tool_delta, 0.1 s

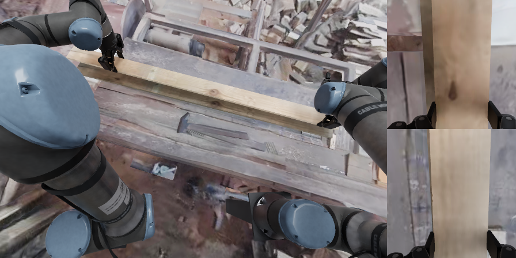R 507 652 280, 1 100 -2, 28 2 96, 67. L -292 666 511, 1 100 -3, 28 3 96, 66. Camera 750, 3 94 33, 100 -3 0

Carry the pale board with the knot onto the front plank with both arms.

R479458502498500500482 L479456500498500500482
